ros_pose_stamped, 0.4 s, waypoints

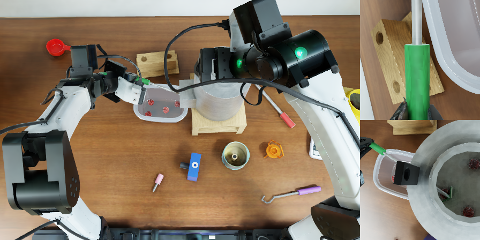R 360 -44 324, 39 37 -85, 19 -93 -32, 95. L 449 183 117, 51 -50 -70, -69 25 -68, 15. Camera 30 33 898, 35 1 -94, 1 -100 -1
right_pose: {position: {x: 0.3597, y: -0.0443, z: 0.3237}, orientation: {x: -0.959, y: -0.061, z: -0.213, w: 0.178}}
right_gripper: {position: 0.0946}
left_pose: {position: {x: 0.4486, y: 0.1829, z: 0.1171}, orientation: {x: -0.484, y: 0.785, z: -0.374, w: 0.094}}
left_gripper: {position: 0.0145}

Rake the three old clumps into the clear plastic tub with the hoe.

right_gripper: {position: 0.0947}
left_pose: {position: {x: 0.4497, y: 0.1960, z: 0.1170}, orientation: {x: -0.504, y: 0.774, z: -0.369, w: 0.106}}
left_gripper: {position: 0.0000}
